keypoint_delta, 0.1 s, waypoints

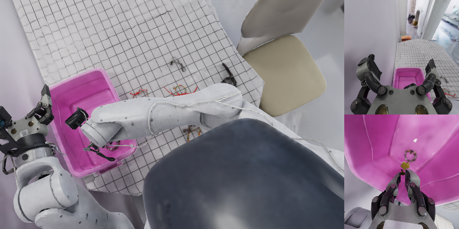R -248 877 65, -28 95 -10, 59 25 76, 11. L -361 552 145, -43 12 90, 90 0 43, 121. Camera 1043, 0 98 18, 100 0 0

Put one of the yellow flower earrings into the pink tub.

R488599490510505509498499491 L501500501500498499500499499
